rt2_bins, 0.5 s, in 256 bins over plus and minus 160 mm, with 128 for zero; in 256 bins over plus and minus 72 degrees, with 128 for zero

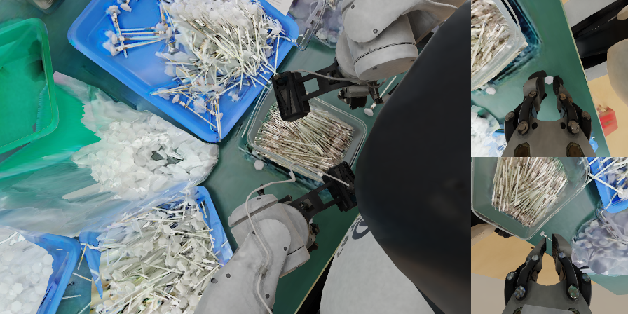R 229 -234 101, 2 1 -100, 75 -66 1, 10. L 158 -38 13, -16 -33 -93, -90 44 0, 13. Camera 200 111 1078, 11 -16 -98, -82 -57 0

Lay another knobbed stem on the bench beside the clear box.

0 142 192 118 126 130 87 235 130 133 141 128 128 128 255
